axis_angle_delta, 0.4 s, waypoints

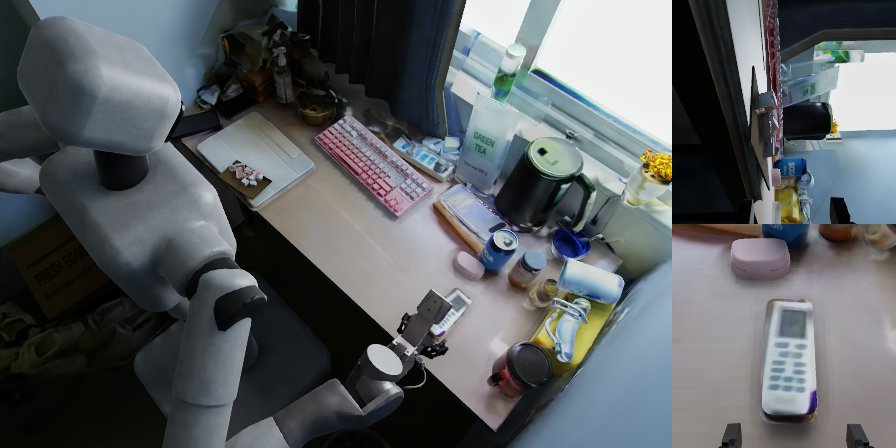R 296 -433 95, 72 4 -69, 6 -100 0, 70. L 173 257 45, 89 -46 0, 0 0 100, 51. Camera -50 -523 1039, 35 38 -86, 73 -68 0

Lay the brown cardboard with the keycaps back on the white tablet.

right position: 0.0 0.0 0.0; rotation: -0.27 0.19 -0.94 0.1; gripper: 7.0
left position: -1.4 0.5 1.1; rotation: 0.52 0.83 -0.19 0.4; gripper: 7.0
